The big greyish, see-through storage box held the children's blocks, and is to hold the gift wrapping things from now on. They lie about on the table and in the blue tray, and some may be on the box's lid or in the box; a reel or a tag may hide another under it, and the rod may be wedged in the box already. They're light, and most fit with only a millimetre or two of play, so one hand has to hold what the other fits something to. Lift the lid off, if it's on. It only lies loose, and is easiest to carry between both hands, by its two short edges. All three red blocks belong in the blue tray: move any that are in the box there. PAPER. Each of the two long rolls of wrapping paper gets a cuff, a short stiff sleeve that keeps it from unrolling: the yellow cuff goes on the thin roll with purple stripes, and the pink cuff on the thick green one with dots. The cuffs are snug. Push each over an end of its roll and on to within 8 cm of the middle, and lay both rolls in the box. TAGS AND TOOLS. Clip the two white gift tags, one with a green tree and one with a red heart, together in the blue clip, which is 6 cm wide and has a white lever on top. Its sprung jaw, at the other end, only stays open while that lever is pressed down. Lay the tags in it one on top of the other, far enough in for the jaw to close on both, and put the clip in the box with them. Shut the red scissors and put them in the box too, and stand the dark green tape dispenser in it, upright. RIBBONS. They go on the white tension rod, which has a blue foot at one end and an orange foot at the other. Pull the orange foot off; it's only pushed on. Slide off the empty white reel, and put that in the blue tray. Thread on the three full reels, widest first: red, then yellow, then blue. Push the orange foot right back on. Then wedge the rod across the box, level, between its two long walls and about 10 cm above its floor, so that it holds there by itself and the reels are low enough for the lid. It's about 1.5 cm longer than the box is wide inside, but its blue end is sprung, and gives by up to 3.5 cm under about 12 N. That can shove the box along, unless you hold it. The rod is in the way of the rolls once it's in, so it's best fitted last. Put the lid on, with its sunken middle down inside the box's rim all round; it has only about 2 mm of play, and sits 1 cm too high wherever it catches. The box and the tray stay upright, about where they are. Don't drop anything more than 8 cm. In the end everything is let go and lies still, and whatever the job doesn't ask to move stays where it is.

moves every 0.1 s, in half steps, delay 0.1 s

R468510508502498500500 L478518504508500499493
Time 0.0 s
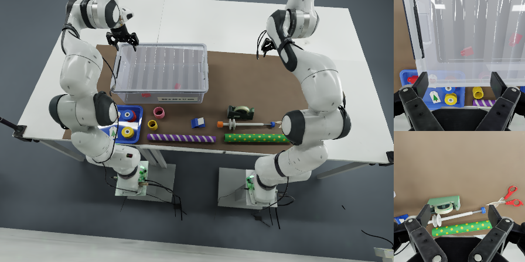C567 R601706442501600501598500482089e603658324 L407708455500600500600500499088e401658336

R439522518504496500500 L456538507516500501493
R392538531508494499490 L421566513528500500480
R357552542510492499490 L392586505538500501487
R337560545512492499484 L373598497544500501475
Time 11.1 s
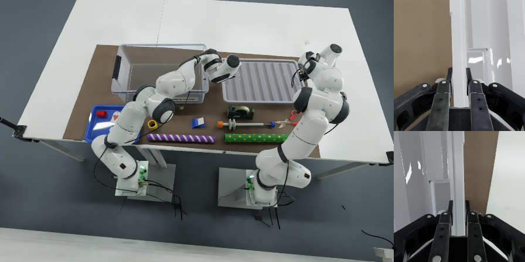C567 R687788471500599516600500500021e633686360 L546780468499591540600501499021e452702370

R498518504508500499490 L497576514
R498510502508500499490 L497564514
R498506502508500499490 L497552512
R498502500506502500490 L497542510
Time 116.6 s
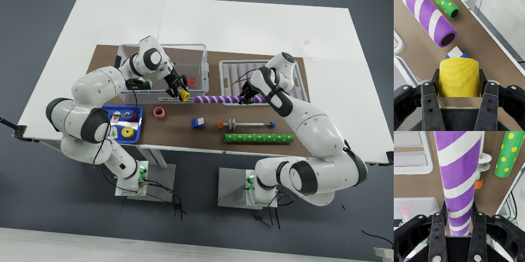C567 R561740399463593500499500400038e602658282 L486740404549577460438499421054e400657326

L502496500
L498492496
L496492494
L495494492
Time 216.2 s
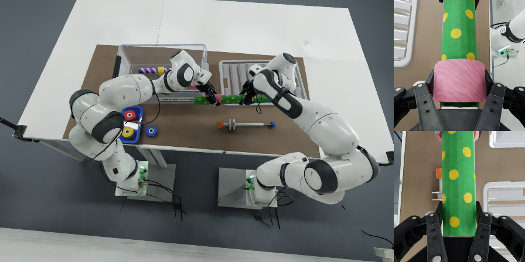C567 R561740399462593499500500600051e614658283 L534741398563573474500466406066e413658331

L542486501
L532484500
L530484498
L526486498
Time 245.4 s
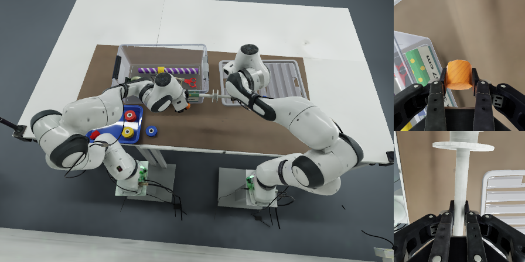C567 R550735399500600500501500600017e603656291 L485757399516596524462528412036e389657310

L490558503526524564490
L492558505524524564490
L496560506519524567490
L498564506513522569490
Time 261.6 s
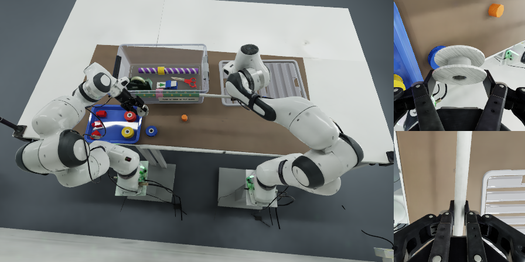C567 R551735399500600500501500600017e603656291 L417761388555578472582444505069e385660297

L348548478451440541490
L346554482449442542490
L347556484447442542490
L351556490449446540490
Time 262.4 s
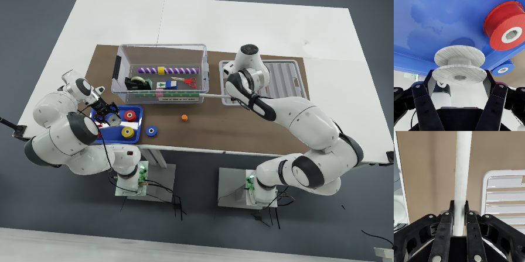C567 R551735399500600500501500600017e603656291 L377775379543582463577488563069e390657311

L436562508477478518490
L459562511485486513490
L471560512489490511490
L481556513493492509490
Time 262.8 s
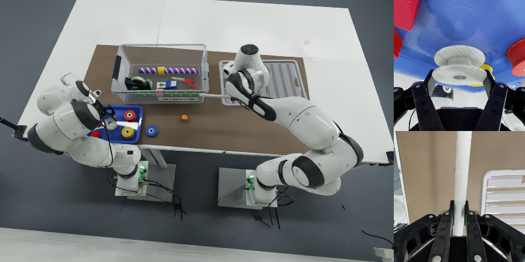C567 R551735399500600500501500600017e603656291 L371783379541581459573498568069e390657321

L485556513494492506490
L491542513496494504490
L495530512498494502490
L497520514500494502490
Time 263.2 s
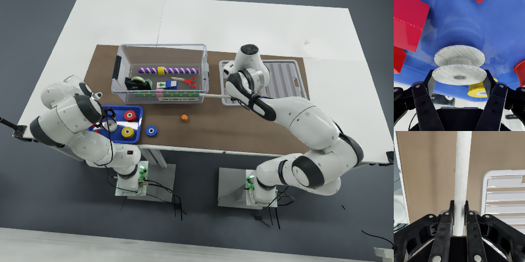C567 R551735399500600500501500600017e603656291 L369788378539581457573501568069e390657327

L499514516502494500490
L499512516502494500490
L499512516502494500490
L501512514
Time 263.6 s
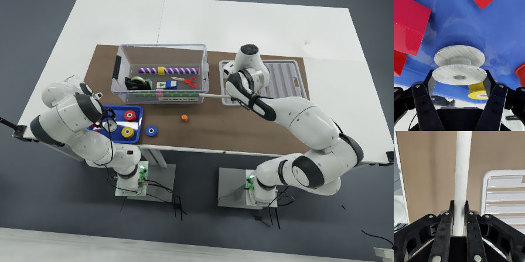C567 R551735399500600500501500600017e603656291 L369789379539582457573501569069e390657328

L501510510
L500506506498496500518
L500506506500498500518
L500506506500498500518
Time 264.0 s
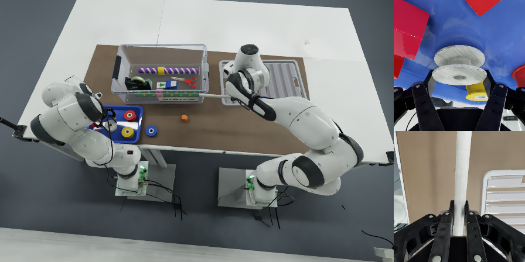C567 R551735399500600500501500600017e603656291 L369790380540582458571501570073e390658329

L500506506500500500515
L498502502
L498498502
L498496502
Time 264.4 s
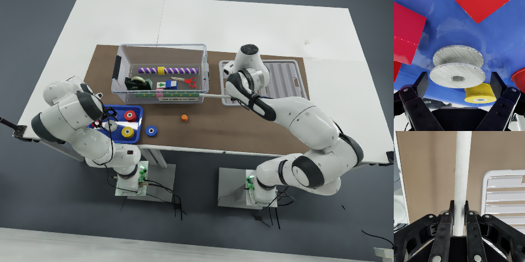C567 R551735399500600500501500600017e603656291 L369791380540582458571501570087e390658330

L498494502
L500496500
L502496498
L502496498
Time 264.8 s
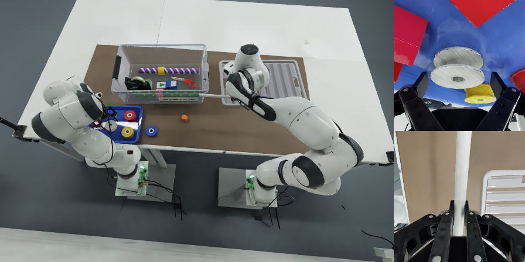C567 R551735399500600500501500600017e603656291 L369791381540582458571501570087e390658330

L502496498
L502496498
L502496498
L502496498
L502496498
L502496498
L502496498
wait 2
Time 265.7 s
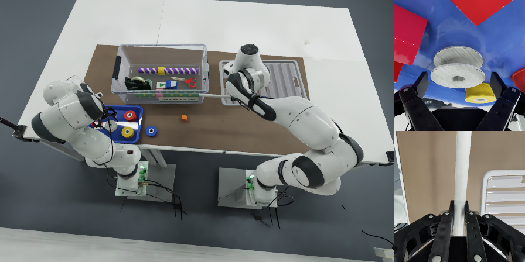C567 R551735399500600500501500600017e603656291 L369790380540581458571501570087e390658330

hold
R496524500501498510490 L499478512504508502500
R492548501501496520490 L496456526508516501500
R486588497500496534490 L510450535520536503500
R483618493499496546490 L527454536528554506500
R485630487499496550490 L540464529535568508500
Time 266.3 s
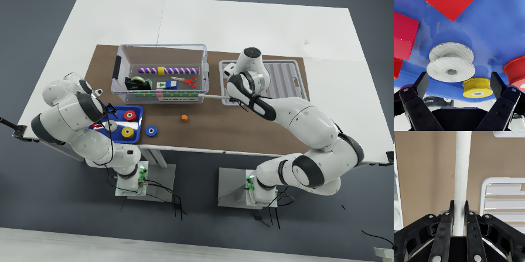C567 R548743400488599500497499600017e604656291 L370785386537584460579494561087e391657326

R483628483499496550490 L550474523537574511500
R481606481499498542490 L551484519541576511500
R477586484500498536490 L553490516543576511500
R479552487500500522490 L553494516545576509500
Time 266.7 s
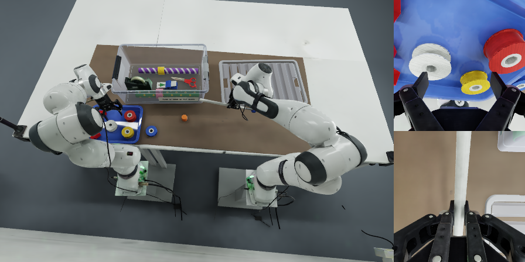C567 R548760399466594500495498600017e606656293 L378780391521591465596488527087e392657315

R481528491499502514490 L553494516545576509500
R481512491499502508490 L553494518545576509500
R481504493499502508490 L553494518545576509500
R483504493498502506490 L556498520545576509500
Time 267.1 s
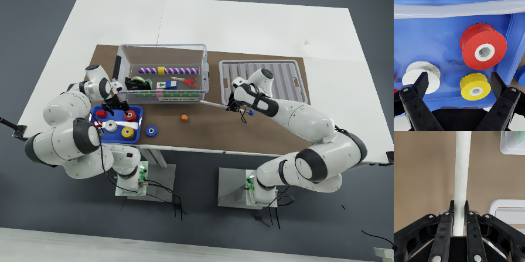C567 R547763399463593500494498600017e607656294 L387778395509597479599489488087e392658303

R485504493498502506490 L558500522545576507500
R490506495 L547520517537560508500
R494506494 L535540510528546506500
R498504498 L520538503518528505500
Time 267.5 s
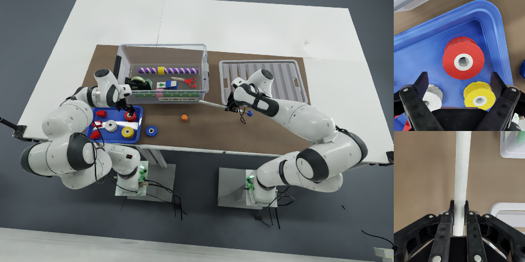C567 R545764398461592500495498600017e607656295 L394779398503600495590495457087e390660295

L510528501512518503500
L504514502508512503500
L500506504508508503500
L500504504506508504500
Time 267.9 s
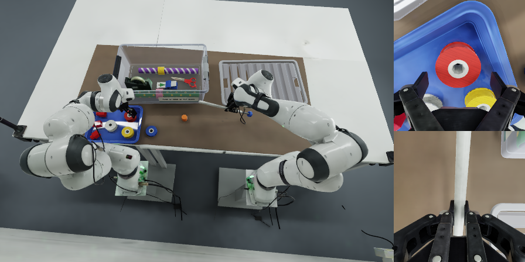C567 R545764398460592500496498600017e608656295 L395782397503600497588496453087e389661294

L500504504506506504500
L502504502506504504500
hold
hold
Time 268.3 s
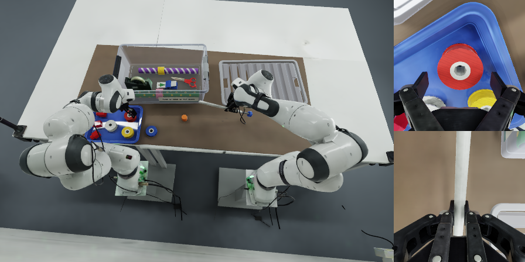C567 R545764398460592500495498600017e608656295 L395783398501600499586499449087e389661293

hold
hold
hold
hold
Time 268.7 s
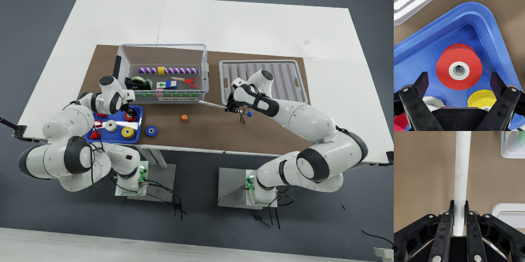C567 R545764398460592500495498600017e608656295 L395783398501600501586500450087e388661292

hold
hold
hold
L500522500
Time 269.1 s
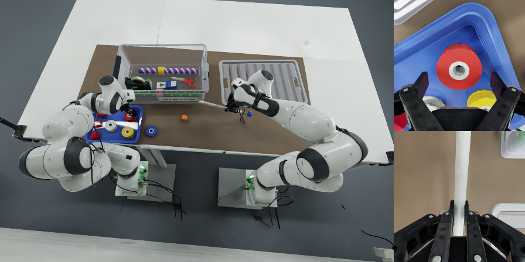C567 R545764398460592500495498600017e608656295 L395783398501600501587500450087e388661292

L500544502
L500562504
L498576504
L494562506494500502500
L492544507492500503500
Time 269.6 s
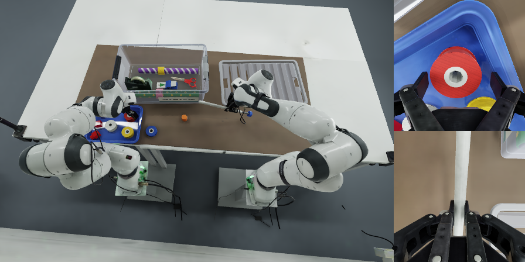C567 R545764398460592500495498600017e608656295 L396790397502600503587500450087e388660295

L491526509492502503500
L491514513
L491508515
L491508515
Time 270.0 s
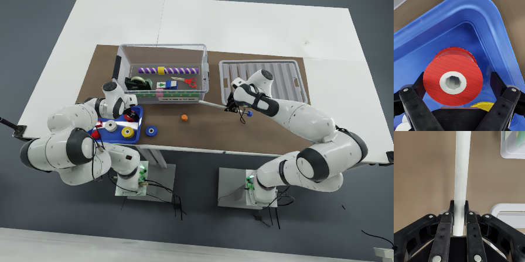C567 R545764398460592500495498600017e608655295 L396792397501600501587499450087e389659300

L491508513
L495510508
L496508504498502500460
L500504502500502500460
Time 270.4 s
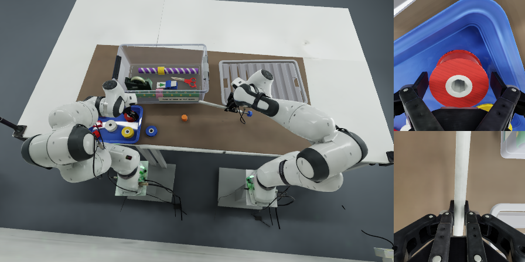C567 R545764398460592500495498600017e608655295 L395793399500600499587500450087e390658302

L500500500500500500460
L502496498502500498460
L502496496502500498460
L502496496502500498460
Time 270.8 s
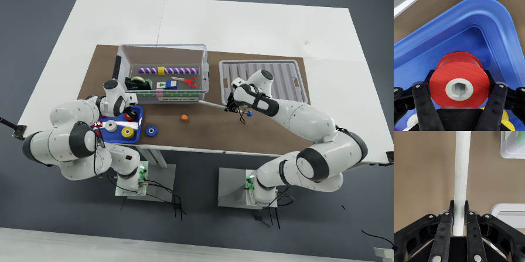C567 R545764398460592500495498600017e608655295 L395794399500600499587500450069e390658304

L502496496502500498460
L502496496
L502496496
L502496496
L502496496
L504496496
L504496496
L504498496
L502498498
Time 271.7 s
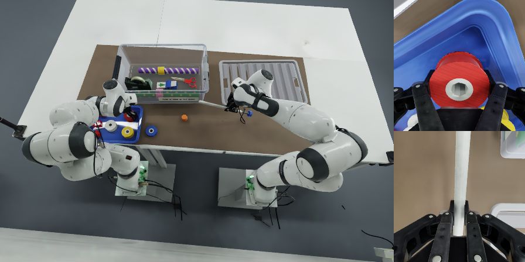C567 R545764398461592500495498600017e608655295 L395793399500600500586500450069e390658303

hold
hold
hold
hold
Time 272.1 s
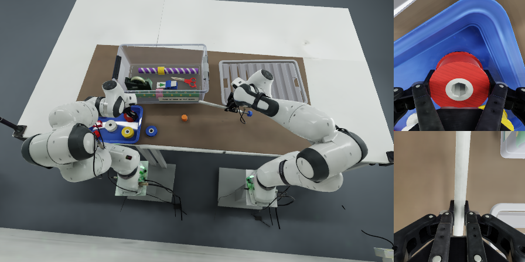C567 R545764398461592500495498600017e608655295 L395793398501600500587499450069e389659302

hold
L508470499498498498490
L516440501496496496490
L560412500487484483490
L602392501480474471490
L640390502475464460490
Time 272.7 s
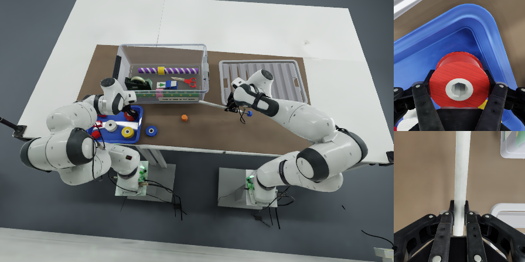C567 R545764398461592500495498600017e608655295 L401785398510599496589490456069e388660298

L658396501471458456490
L664406501467456456490
L664414499463456456490
L662416499461454455490
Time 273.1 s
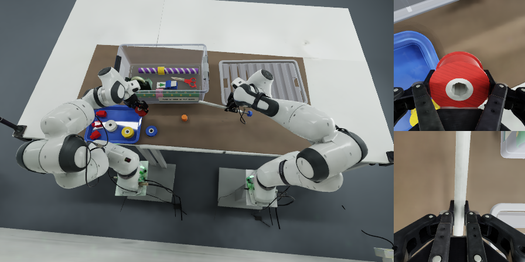C567 R545764398461592500495498600017e608655295 L426769398537592490590462477069e384661296

L660418501461454455490
L660420501461454455490
L660422501459456455490
L662422501459456455490
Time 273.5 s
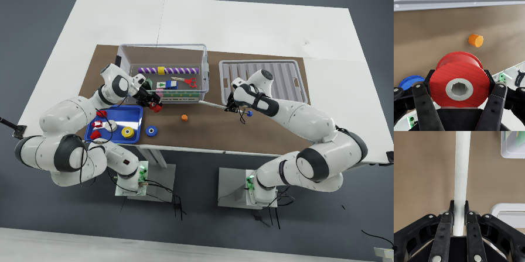C567 R545764398461592500495498600017e608655295 L451756398564576488577436505069e382661298

L663422503459456455490
L659428505461458459490
L655434503461460461490
L646448500464464466490
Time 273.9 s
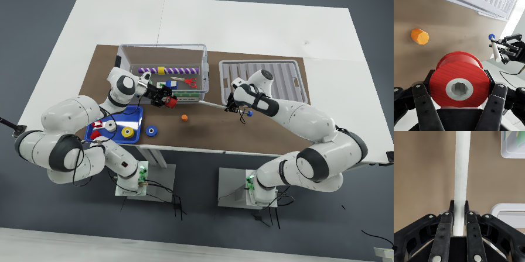C567 R545764398461592500495498600017e608655295 L475742399584554493553421531069e379661301

L638460499466466470490
L620488498473476482490
L604510499479486491490
L572522503484494499490
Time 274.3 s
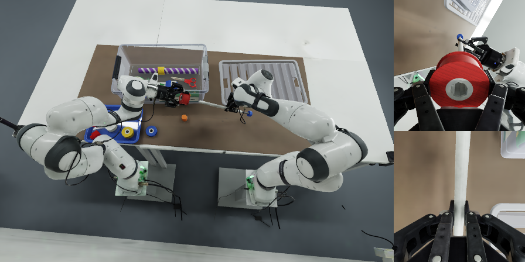C567 R545764398461592500495498600017e608655295 L492735398592539502534418546069e379660304

L549522509490500503490
L531518514492500505490
L525512512494502502490
L525510510
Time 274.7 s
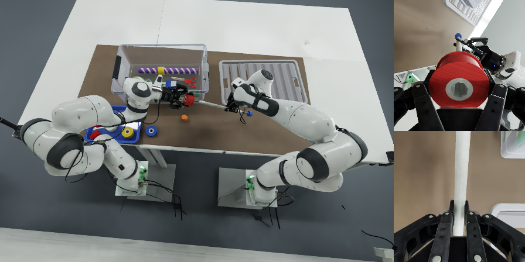C567 R545764398461592500495498600017e608655295 L495737398592539502533419549069e381659307

L525510508
L522510506
L518510505
L510508503
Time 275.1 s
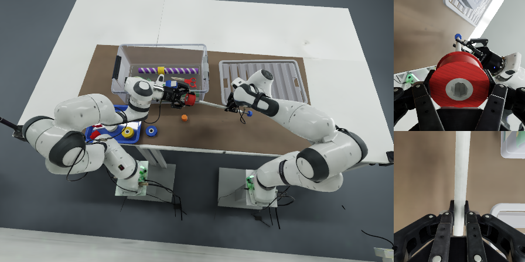C567 R545764398461592500495498600017e608655295 L497738399592540500534420550069e383659309

L504502500
L498496498
L496492494
L496492494
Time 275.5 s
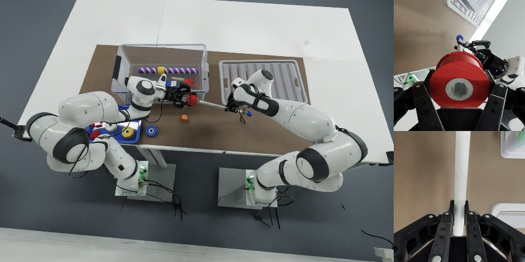C567 R545764398461592500495498600017e608655295 L498739400591540500535421550069e385658311

L496494494
L496494494
L496494494
L496494494
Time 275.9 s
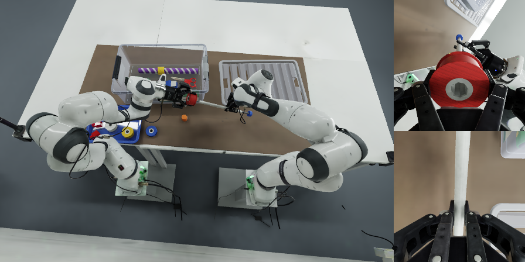C567 R545764398461592500495498600017e608655295 L498739400592540500535421551069e385658311

L496494494
L496496494
L496496494
L496500494
L496502494
L498504496
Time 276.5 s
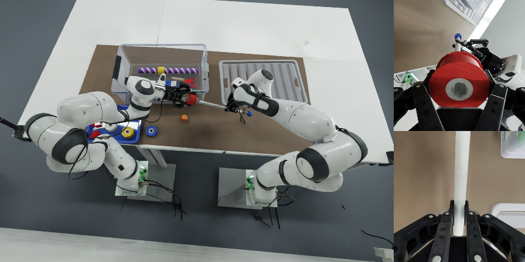C567 R545764398461592500495498600017e608655295 L498738399592539500534421551069e384658310

L498504498
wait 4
L510504501
L520510499500498502490
L530512500
L536516500
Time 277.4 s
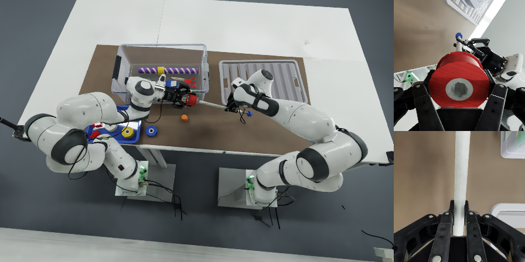C567 R545764398461592500495498600017e608655295 L499738398592539499534421551069e384658310

L536520504
L537524510
L535528514
L537530517502498506490
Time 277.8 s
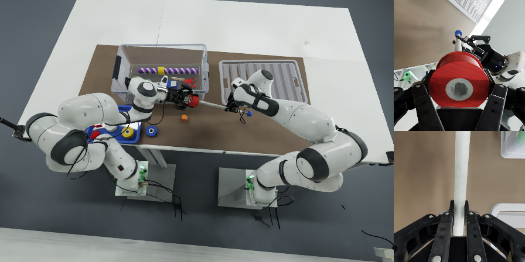C567 R545764398461592500495498600017e608655295 L502738396592539499533421552069e384658310

L531526520504498506490
L528522522504498504490
L524518522
L520516523
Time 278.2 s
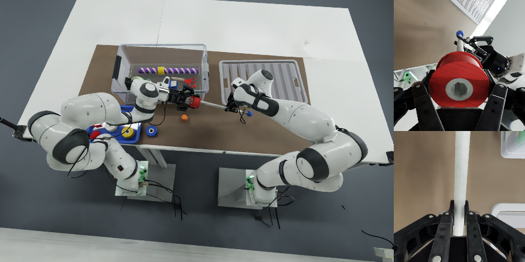C567 R545764398461592500495498600017e608655295 L503740396592539499534422553069e386658311

L519516521
L519516521504498504490
L517516517
L515514513
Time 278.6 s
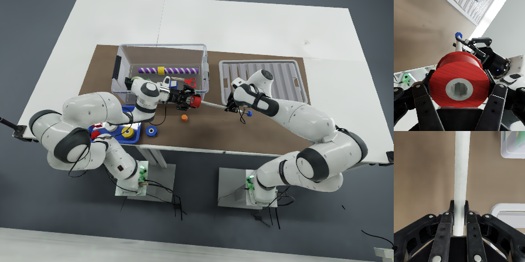C567 R545764398461592500495498600017e608655295 L505740398592540501534421552069e387657313

L509510507
L502504504
hold
L496494498
